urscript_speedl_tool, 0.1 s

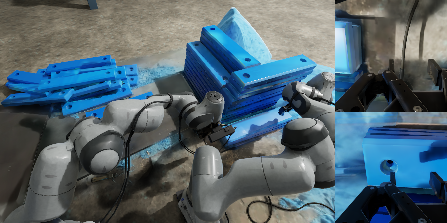R 722 806 642, 3 98 20, -93 10 -35, 53. L 225 812 468, 11 99 4, -92 12 -37, 52. Camera 944, 0 78 62, 100 0 0

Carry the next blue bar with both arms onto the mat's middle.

speedl(in_tool([-0.006, -0.092, 0.038, 0.00, 0.00, 0.00]), a=5) # right
rq_move(103) # right
speedl(in_tool([0.001, -0.078, 0.040, 0.00, 0.00, 0.00]), a=5) # left
rq_move(104) # left
